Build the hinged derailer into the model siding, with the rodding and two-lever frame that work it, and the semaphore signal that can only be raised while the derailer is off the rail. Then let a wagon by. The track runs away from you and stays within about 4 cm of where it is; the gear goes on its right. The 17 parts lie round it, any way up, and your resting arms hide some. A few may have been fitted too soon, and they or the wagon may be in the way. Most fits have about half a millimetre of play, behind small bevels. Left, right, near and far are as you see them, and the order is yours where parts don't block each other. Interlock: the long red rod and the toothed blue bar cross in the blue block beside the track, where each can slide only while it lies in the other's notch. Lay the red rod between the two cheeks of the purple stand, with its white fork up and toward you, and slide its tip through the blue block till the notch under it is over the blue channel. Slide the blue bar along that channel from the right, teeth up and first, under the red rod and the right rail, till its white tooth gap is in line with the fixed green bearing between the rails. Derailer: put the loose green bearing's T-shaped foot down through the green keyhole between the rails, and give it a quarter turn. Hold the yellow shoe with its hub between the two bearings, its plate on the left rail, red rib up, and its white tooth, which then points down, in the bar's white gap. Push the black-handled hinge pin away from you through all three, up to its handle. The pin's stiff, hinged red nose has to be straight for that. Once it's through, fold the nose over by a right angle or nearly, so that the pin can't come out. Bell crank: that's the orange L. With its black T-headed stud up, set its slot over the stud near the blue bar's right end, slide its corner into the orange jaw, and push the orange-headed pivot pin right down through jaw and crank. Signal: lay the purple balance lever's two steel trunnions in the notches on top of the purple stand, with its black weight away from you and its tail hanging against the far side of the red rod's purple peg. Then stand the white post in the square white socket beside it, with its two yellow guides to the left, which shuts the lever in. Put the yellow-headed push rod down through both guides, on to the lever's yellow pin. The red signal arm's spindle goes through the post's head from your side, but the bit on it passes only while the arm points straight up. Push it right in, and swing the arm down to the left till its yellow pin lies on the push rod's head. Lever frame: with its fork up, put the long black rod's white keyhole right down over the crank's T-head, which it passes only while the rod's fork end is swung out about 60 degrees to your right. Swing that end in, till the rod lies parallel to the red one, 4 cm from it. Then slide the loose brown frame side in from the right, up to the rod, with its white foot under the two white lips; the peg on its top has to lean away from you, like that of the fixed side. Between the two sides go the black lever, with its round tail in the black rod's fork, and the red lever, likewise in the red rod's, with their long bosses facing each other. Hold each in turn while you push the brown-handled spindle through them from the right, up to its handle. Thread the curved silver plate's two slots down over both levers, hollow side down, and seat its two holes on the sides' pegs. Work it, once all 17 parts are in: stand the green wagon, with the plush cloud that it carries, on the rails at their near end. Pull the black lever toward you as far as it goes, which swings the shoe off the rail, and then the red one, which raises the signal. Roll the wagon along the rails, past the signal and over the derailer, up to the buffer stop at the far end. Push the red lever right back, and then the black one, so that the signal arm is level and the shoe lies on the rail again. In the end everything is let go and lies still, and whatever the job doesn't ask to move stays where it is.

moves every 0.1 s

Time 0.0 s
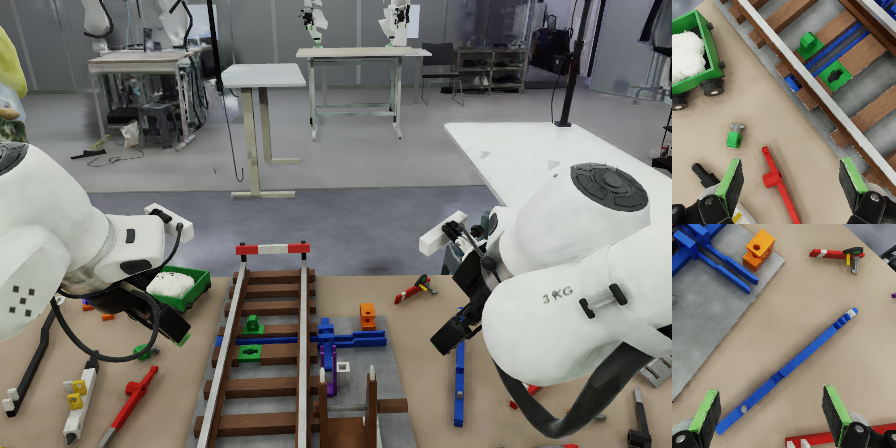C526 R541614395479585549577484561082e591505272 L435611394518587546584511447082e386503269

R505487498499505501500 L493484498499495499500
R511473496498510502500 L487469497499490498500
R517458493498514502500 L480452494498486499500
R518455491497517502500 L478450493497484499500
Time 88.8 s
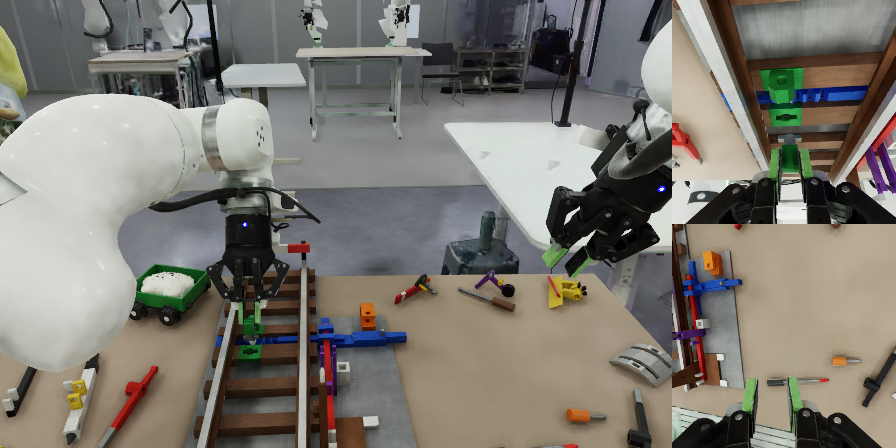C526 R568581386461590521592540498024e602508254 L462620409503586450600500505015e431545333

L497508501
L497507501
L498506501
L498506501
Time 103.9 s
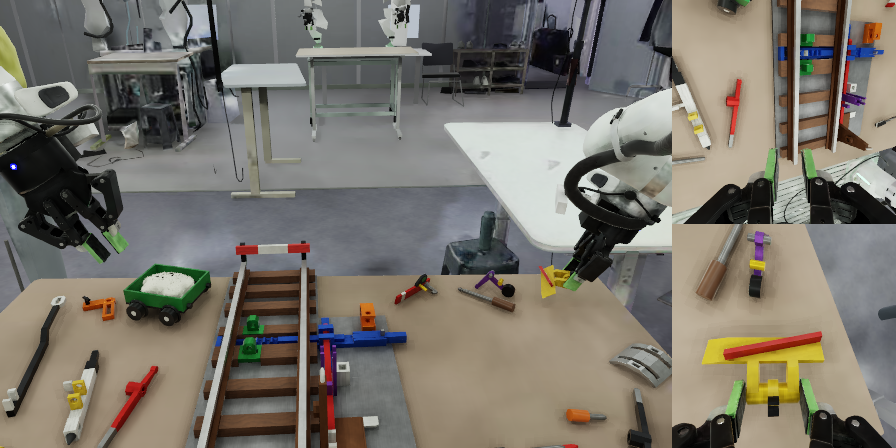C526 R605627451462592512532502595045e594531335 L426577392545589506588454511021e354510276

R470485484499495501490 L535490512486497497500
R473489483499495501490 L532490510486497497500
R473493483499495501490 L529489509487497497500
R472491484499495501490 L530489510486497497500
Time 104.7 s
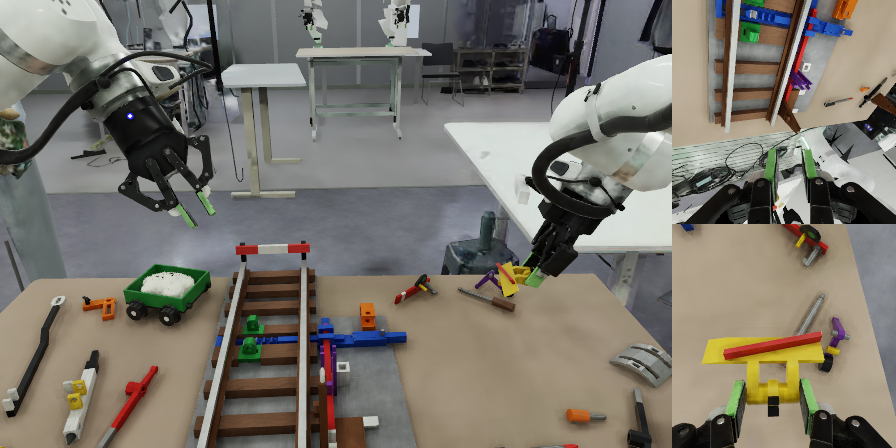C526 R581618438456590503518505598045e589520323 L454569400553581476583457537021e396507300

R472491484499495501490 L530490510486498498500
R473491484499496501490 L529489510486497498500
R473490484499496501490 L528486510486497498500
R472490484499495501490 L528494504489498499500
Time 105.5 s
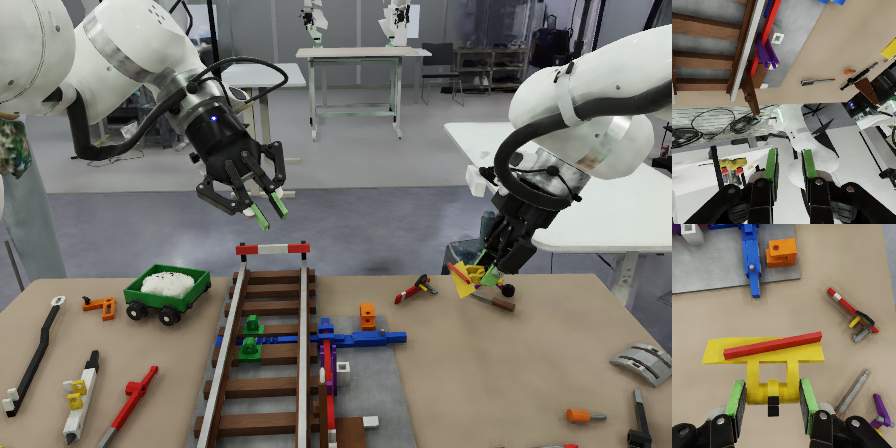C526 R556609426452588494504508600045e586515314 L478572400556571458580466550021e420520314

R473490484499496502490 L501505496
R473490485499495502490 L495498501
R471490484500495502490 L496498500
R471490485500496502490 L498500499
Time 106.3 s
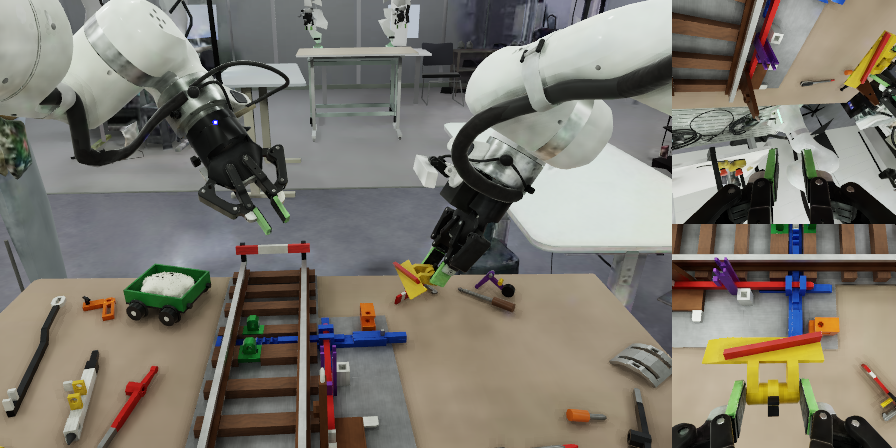C526 R532601413448584486490510599045e584512308 L477572400556571459580466550021e419519313

R472490484500496502490 L498500500
R472490485500496503490
R471490485499496503490
R472490485499496503490
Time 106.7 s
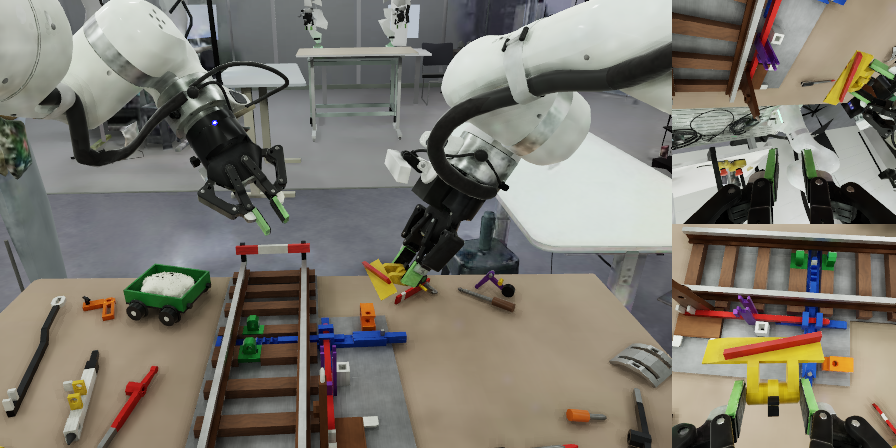C526 R519597406446582482483510598045e583511305 L477572400556571458580466550021e419519313

R472490486500496502490
R472489486500496502490
R471489486499496503490
R484494492499498502490
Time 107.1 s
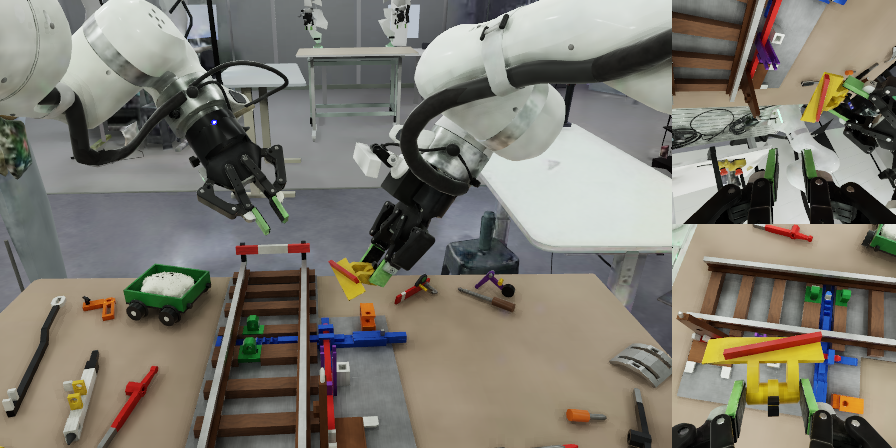C526 R508593400444580478477510597045e581510303 L477572400556571458580466550021e419519313

R487495494500498501490
R485495493500498501490
R480493490500497502490
R489496495
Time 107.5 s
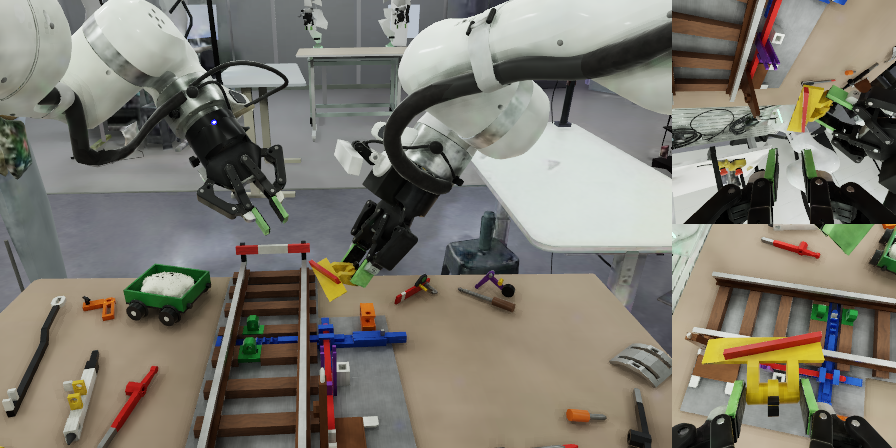C526 R501591397443579477473509596045e580510303 L477572400556571458580467550021e419519313

R495497497
R493497496500499501490
R490496495
R492497497
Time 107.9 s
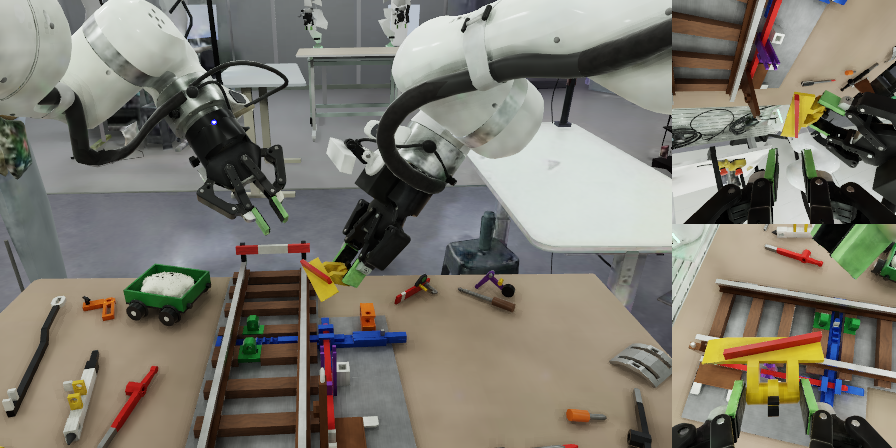C526 R498590396443578476472509596045e580510303 L477572400556571458580467550021e419519313

R494497498500499501490
R494497497
R494498497
R494498498500499501490
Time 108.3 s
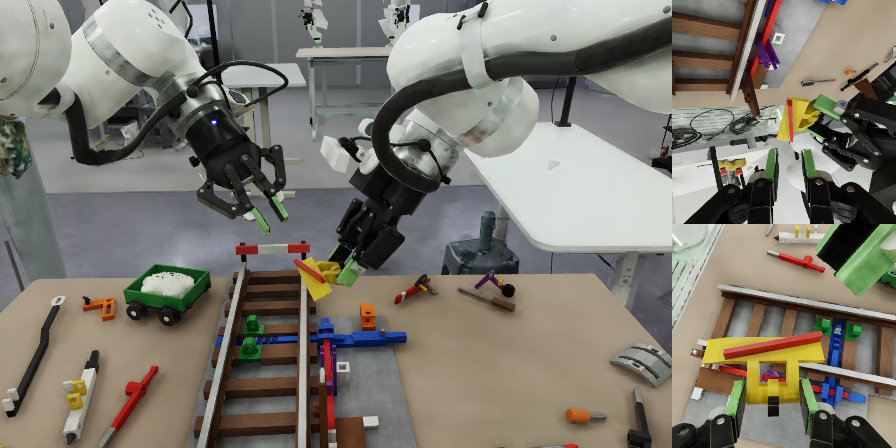C526 R496589394442578475471509595045e580510302 L477572400556571458580467550021e419519313

R496498499
hold
hold
hold
L506508495
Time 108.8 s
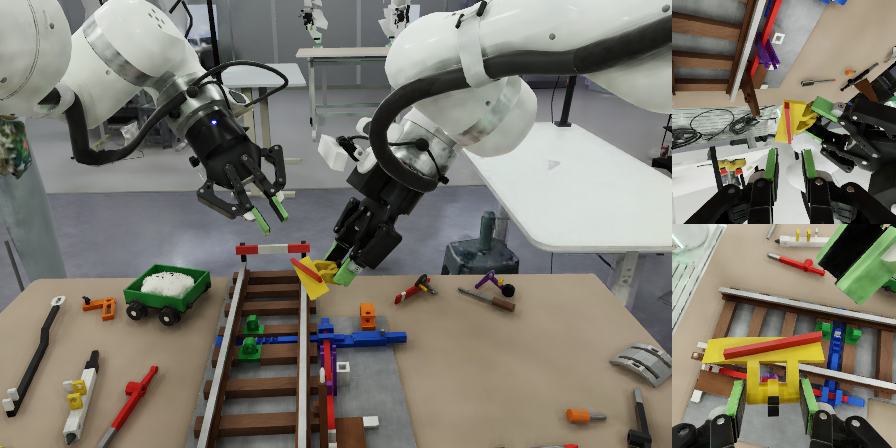C526 R495588394442578475470509595045e580510302 L477572400556571458580467550021e419519313

L512516490501499499500
L510514492
L507511493
L505509495
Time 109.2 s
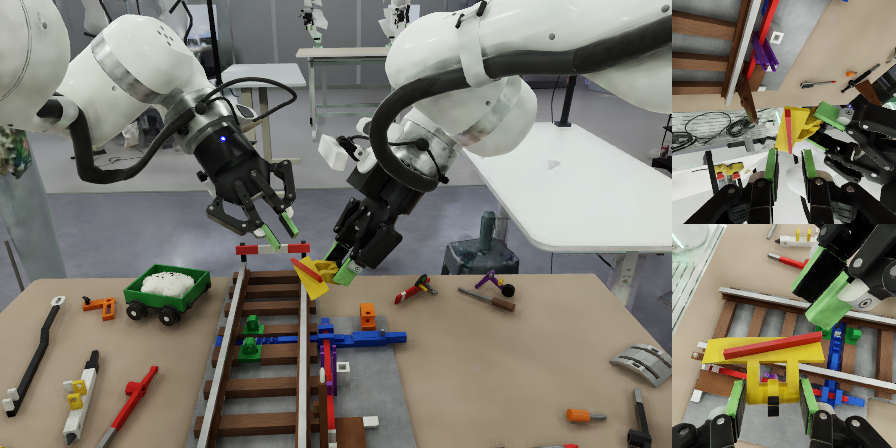C526 R495588394442577475470509595045e580510303 L481577396557571459579466551021e419517310

L508512494
L508511495
L504507497
L504506497
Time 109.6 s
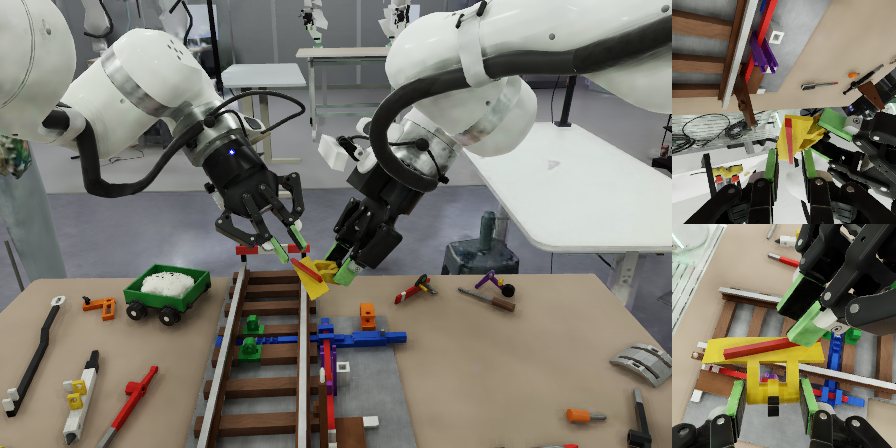C526 R495588394442577475470509595045e580510303 L484581394557571459579466551021e419516308

L505507497
L504505498
L502504498
L503505498
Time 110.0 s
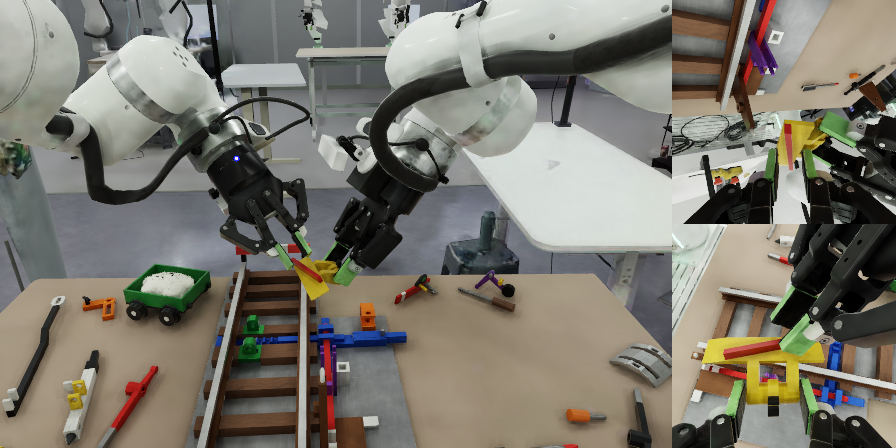C526 R495588394442577475470509595045e580510303 L485582393557571459579466551021e420516308

L504506498
L503504499
hold
L499500501500500500479
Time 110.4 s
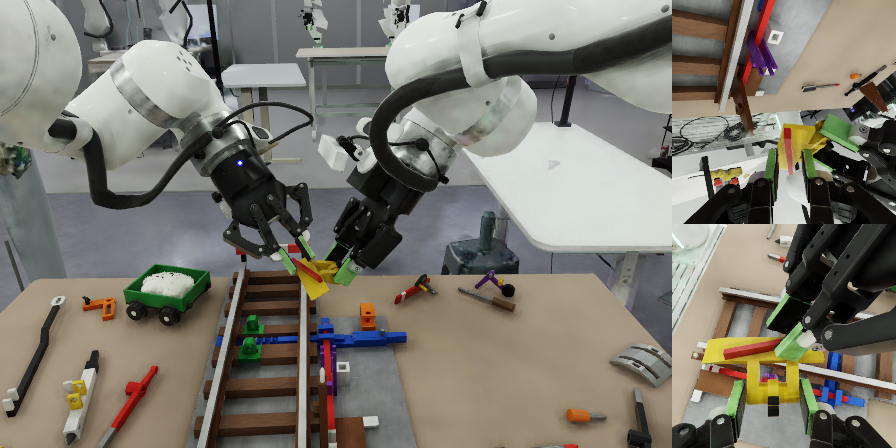C526 R495588394442577475470509595045e580510303 L486583393557571459579466551020e420516307

L499500500500500500479
L500501500500500500481
L500501500501500500490
L500501500501500500495
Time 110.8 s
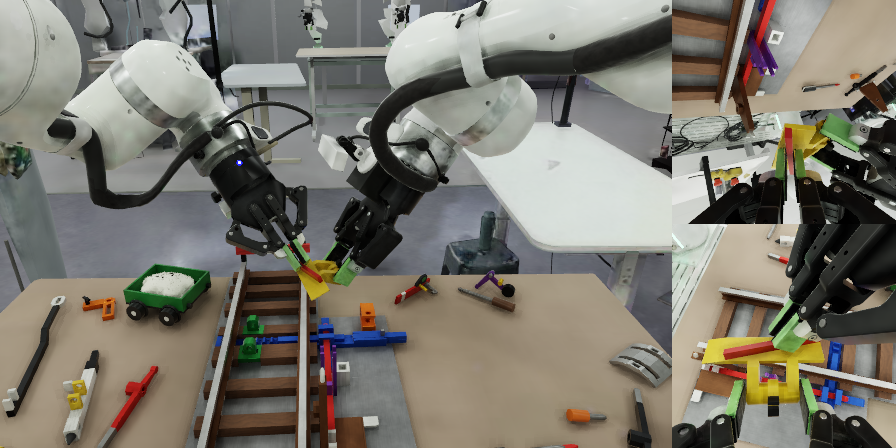C526 R495588394442577475470509595045e580510303 L486583393557571459579466551005e420516307

L500501500501500500495
R500501500500500500514 L500501500500500500495
R500500500500500500514
R500500500500500500514
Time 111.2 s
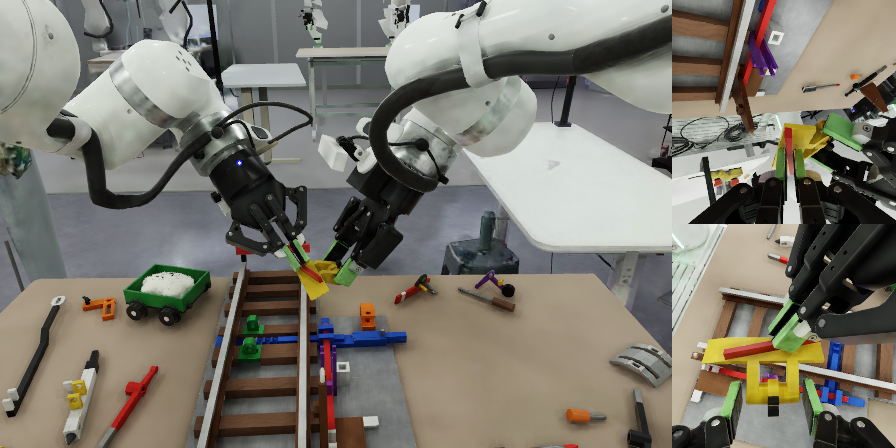C526 R495588394442577475470509595055e580510303 L486583393557572459579466550005e420516307

R500500500500500500508
hold
hold
R507492503
R514483505
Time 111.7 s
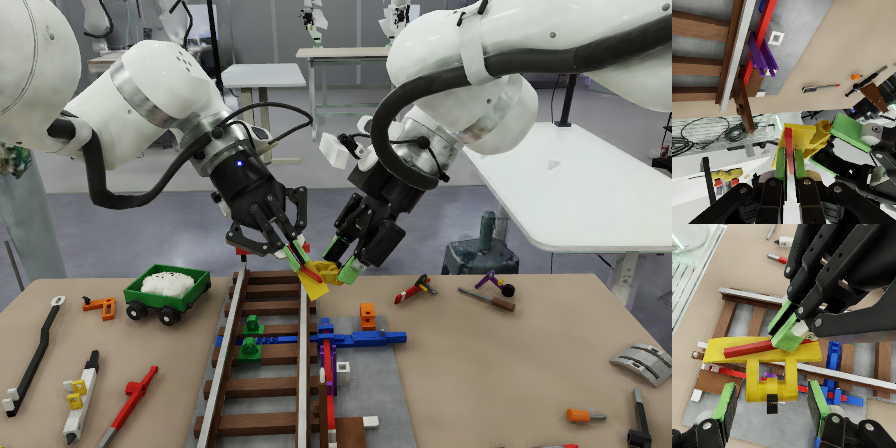C526 R497587395442577475470508595060e580510303 L486584393557572459579466550005e420516307

R519476507
R519476506
R516479506
R516480506
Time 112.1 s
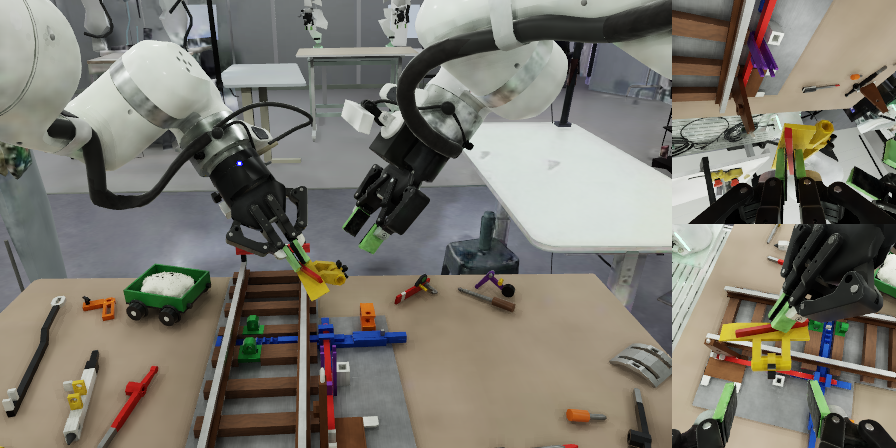C526 R504577398442577475470508595060e582510302 L486584393557572459579466550005e420516307

R511488503
R504496500
R499502499
hold
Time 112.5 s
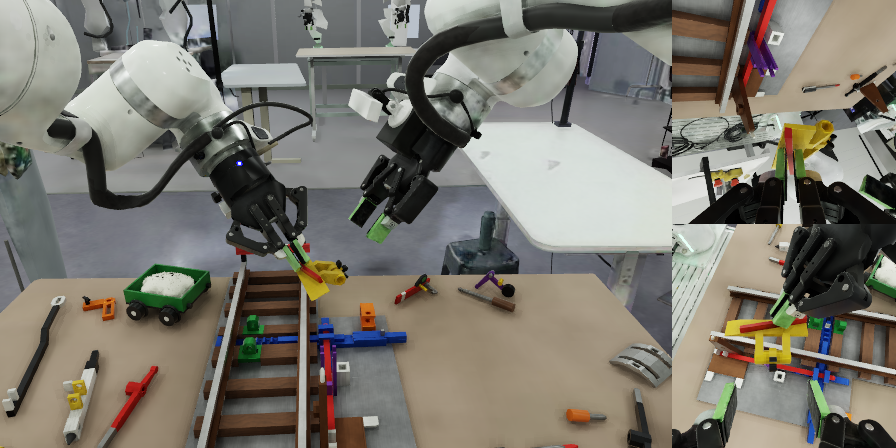C526 R505575398442577474470509595060e582510302 L486584393557572459579466550005e420516307

hold
hold
R503504498498505496472 L487499500505501500495
R504507495495509493472 L473499499509501501495
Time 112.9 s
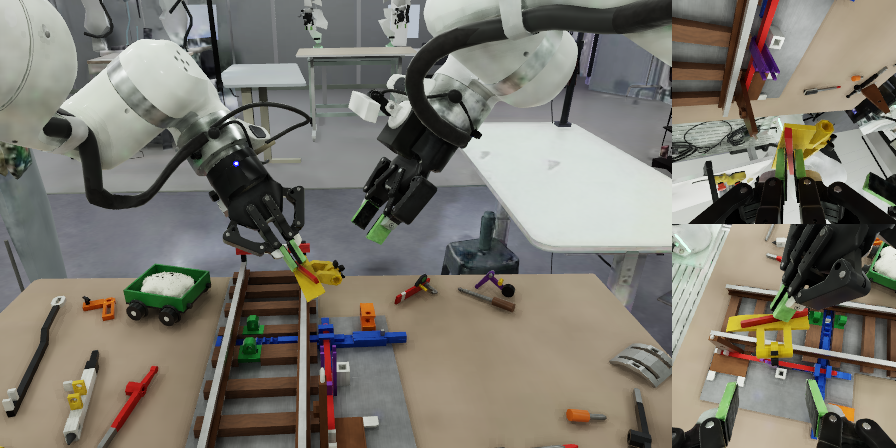C526 R506576398443579475475512596052e582509302 L483584393556574462580464548005e417515306

R505509492494511491475 L463498496511501501495
R506509491493513490484 L463498494511502501495
R507510492493515490493 L465501496512502502495
R506510491494514490500 L466500496512502502495
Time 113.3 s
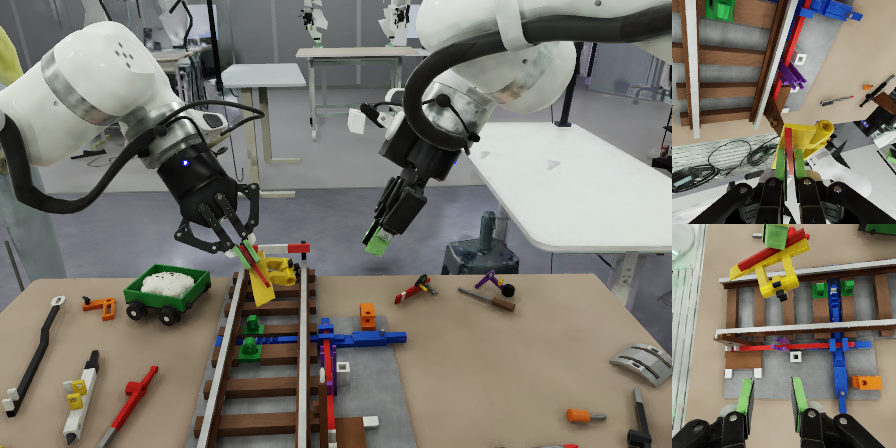C526 R509580395450584477497525597031e583508299 L467583392554580473582458539005e398507298

R506511491494514490500 L465499496512502502495
R506510491494515490500 L465499496512503502495
R507510492495515490500 L467499497512503502495
R507510491495515490500 L466500497512502502495
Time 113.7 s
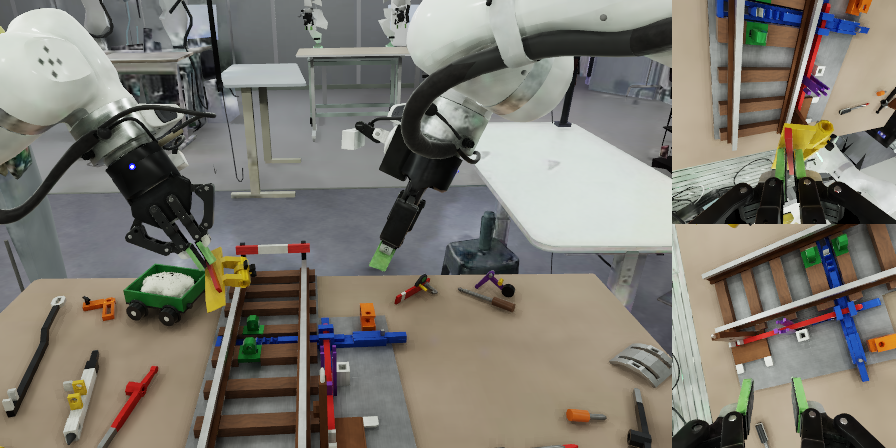C526 R511584392458588479523532592032e584507295 L452582391551585485584454528005e374506292

R506510491495515491500 L465499497512502503495
R506511492496516491500 L465498496512502503495
R507510492497516491500 L466498497512502503495
R506510491497515491500 L467498497512503502495
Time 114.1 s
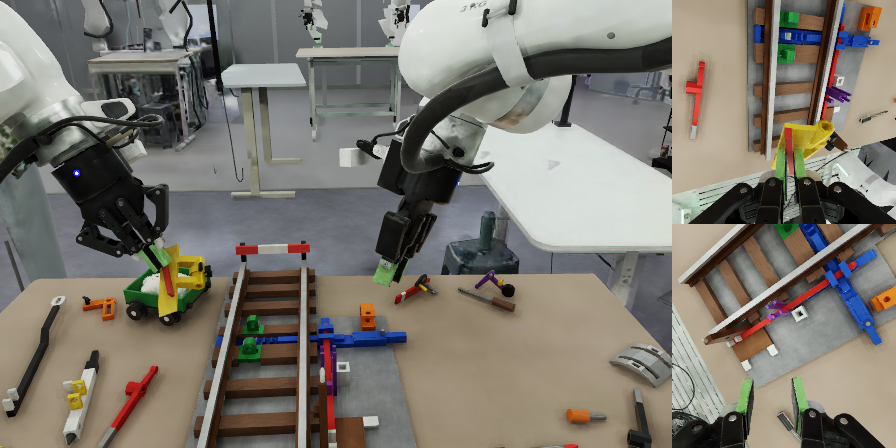C526 R514588389466592482548533581032e584507292 L437582390547588498587454518005e360508283

R507510491496516491500 L466498497512503503495
R507510492497516491500 L465497498512503503495
R506510491498516491500 L466497497512503504495
R506509491498516491500 L466498497512503503495
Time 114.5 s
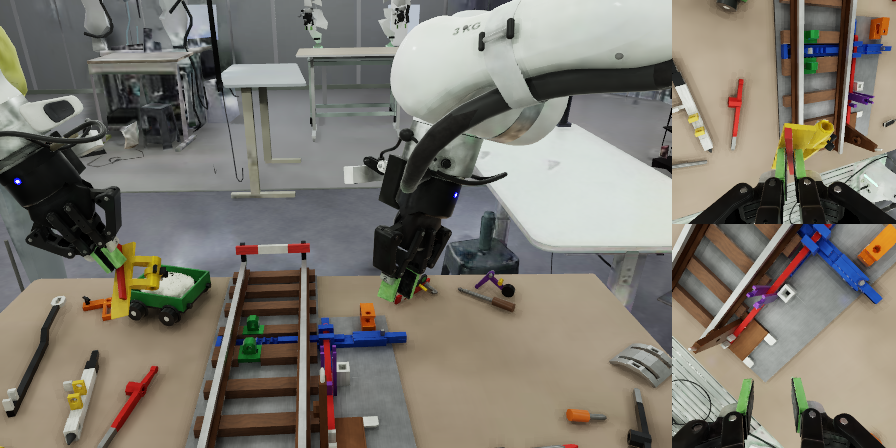C526 R517592386474595485570529565032e585506290 L423581390543590510590456506005e351512272

R507510491498517491500 L467498497512502503495
R507510492498517492500 L468497498512502503495
R506510491499516492500 L483498498507501503495
R506510492499516492500 L497498500
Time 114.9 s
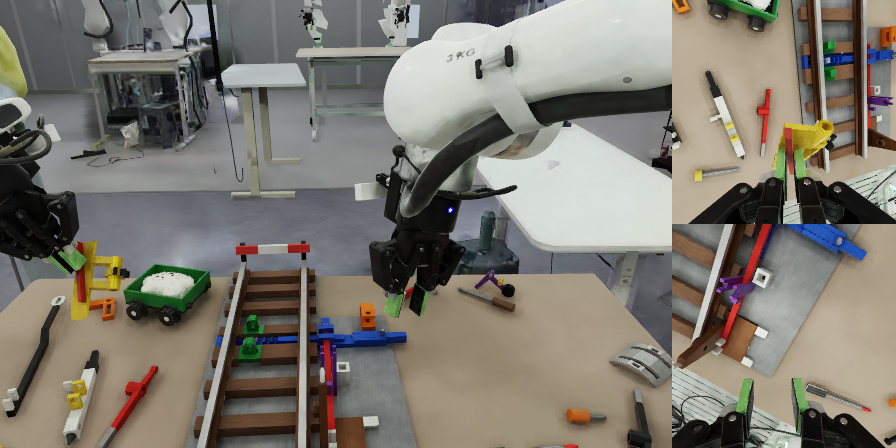C526 R519597382483598487587521544032e585506287 L412581388541589519591459499005e347515263

R507510492500517491500 L504499501
R507510492500517492500 L501497502
R507510491501517492500 L499497501
R507510491501517492500 L500497501
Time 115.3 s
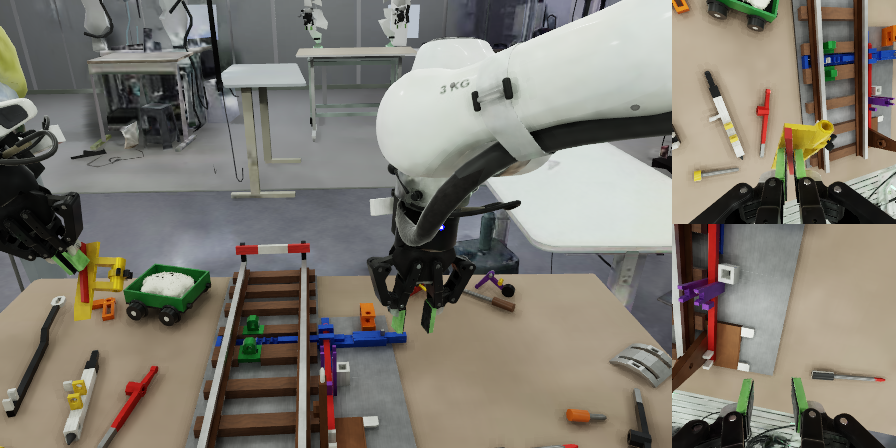C526 R522601379492599490598510519032e586505285 L413581389540590519591459500005e347515264

R507510492502517492500 L501497500
R507510492502517493500 L501497500
R508510492502517493500 L501497500
R508510492502517493500 L501498500
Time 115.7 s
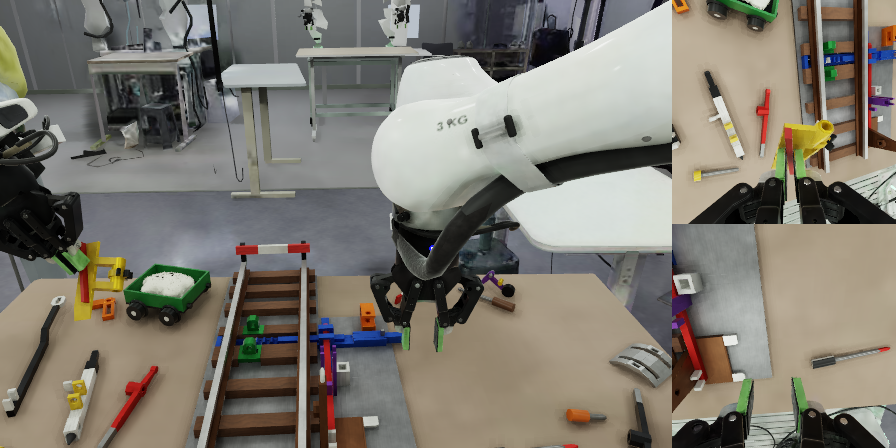C526 R525605376500600493600499493032e586505283 L413581389540590519591459499005e347515263

R507509492503517493500 L501498500
R507510492503517493500 L500498501
R507510492504517493500
R507510493504517493500
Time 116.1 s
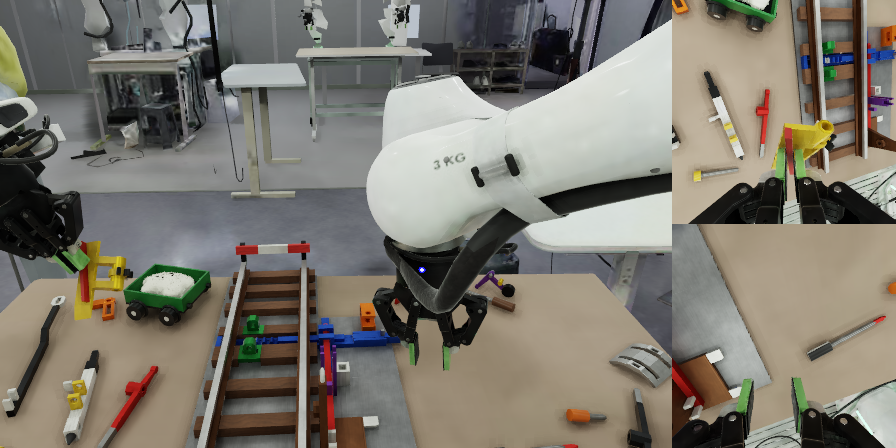C526 R528609373509599496594490467032e585505282 L413581389540590519591459499005e347515263

R507509492504516493500
R507509492504517494500
R507510492505517494500
R508510492506516494500
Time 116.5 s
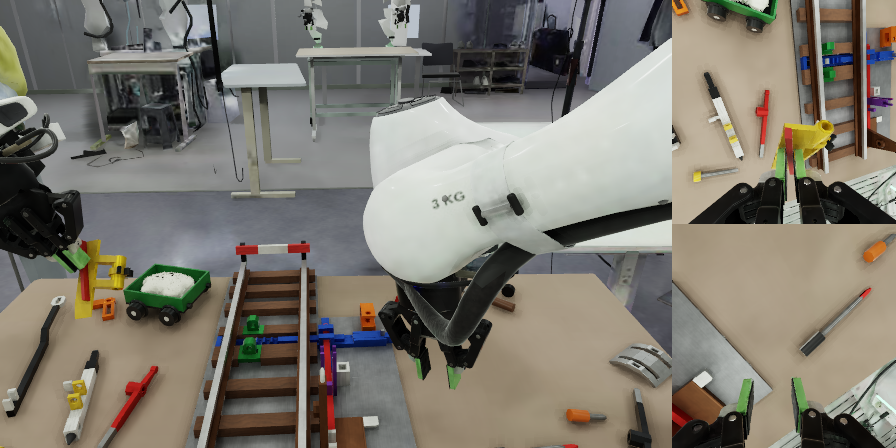C526 R530613370518598499581485444032e585505281 L413581389540590520591459499005e347515263

R507510492506516493500
R507509492506517494500
R507510492507517494500
R508510492507516494500
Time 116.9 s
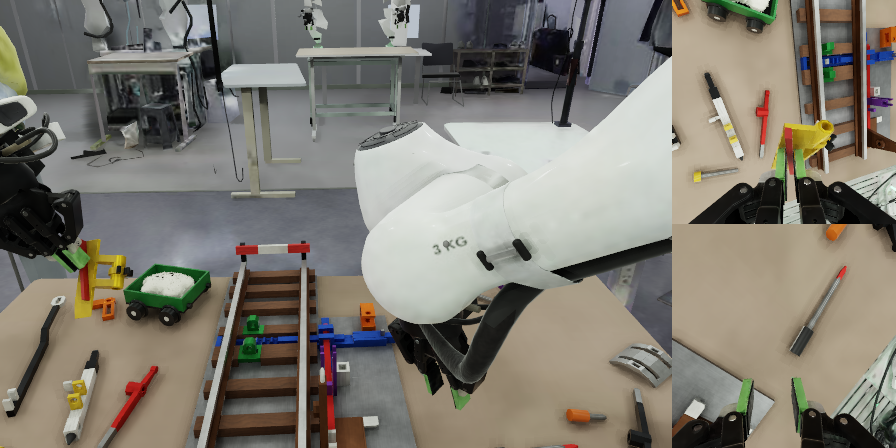C526 R533617366527596502563484424032e584505280 L413580389540590520591459499005e347515263

R507510492507516494500
R507509493508516495500
R508510493508516495500
R507510492508515495500
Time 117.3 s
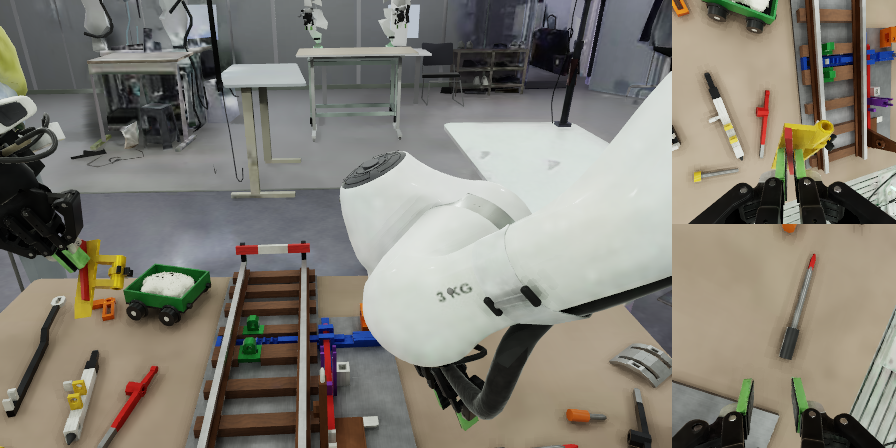C526 R536621363535594505541490410032e583505279 L413581389540590520591459499005e347515263

R504506496505509497500
R503505497504507497500
R504505497505509497500
R505507495505509497500
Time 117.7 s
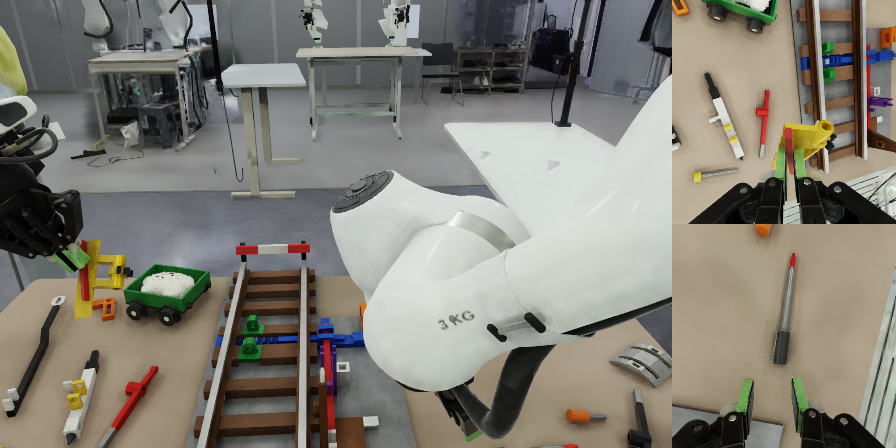C526 R537624361539592507528495404032e583505279 L413581389540590520591459499005e347515263

R503504496504506498500
R504504498504506498500
R504504497505507498500
R504506495505507497500
